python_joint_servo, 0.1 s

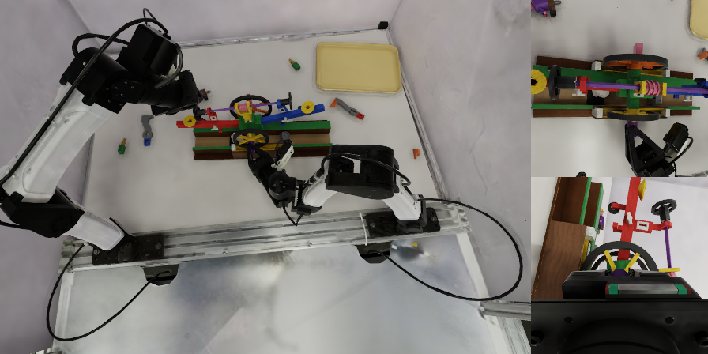R joints 75 128 50 74 50 86, 246 23 102, 91 42 -5, -1 14 99, 21. L joints -46 93 110 -75 -3 -48, 274 137 326, 43 -34 -84, -2 -93 36, 30. Camera -145 5 885, 36 -2 -93, -9 -100 -2
right.servo_j([1.311, 2.229, 0.866, 1.293, 0.874, 1.493])
right.gripper.move(0.021)
left.servo_j([-0.796, 1.619, 1.922, -1.302, -0.059, -0.835])
left.gripper.move(0.030)

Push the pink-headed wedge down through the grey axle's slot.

right.servo_j([1.318, 2.218, 0.868, 1.257, 0.888, 1.494])
right.gripper.move(0.000)
